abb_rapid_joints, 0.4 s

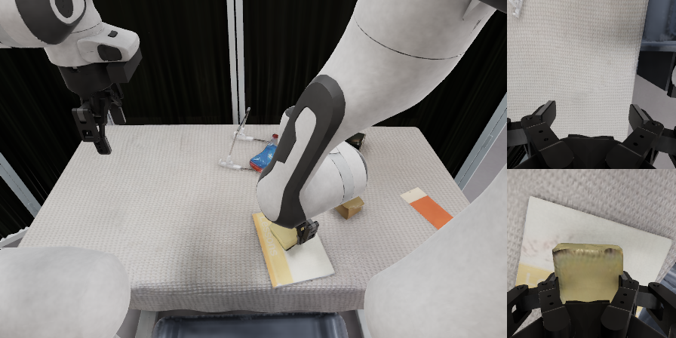R joints 14 0 13 -167 0 167 42, 299 -99 57, 0 0 -100, -86 -50 0, 59. L joints 1 -40 -1 -153 1 113 44, 333 256 316, 0 2 -100, -100 -2 0, 85. Camera -141 -16 669, 73 1 -69, 0 -100 -2
T_ROB_R: MoveAbsJ [13.9,-0.1,12.9,-167.4,-0.1,167.2,41.7], vmax, fine, tool0;
T_ROB_R: g_MoveTo 58.6;
T_ROB_L: MoveAbsJ [0.8,-40.1,-0.7,-153.4,0.6,113.4,44.1], vmax, fine, tool0;
T_ROB_L: g_MoveTo 85.0;

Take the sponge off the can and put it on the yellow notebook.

T_ROB_R: MoveAbsJ [13.7,3.7,11.7,-166.5,-4.9,170.2,45.0], vmax, fine, tool0;
T_ROB_R: g_MoveTo 34.3;
